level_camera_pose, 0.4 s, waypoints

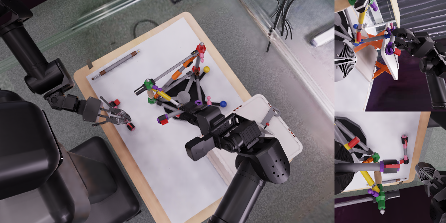R 57 858 224, -56 68 47, -29 -70 66, 14. L -133 910 206, 96 14 -23, -25 15 -96, 0. Camera 1102, 0 97 25, 100 0 0
R514714306444568547471430566014 L467727302596514477475515404000

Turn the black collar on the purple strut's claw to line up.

R515716306444567548472430566000
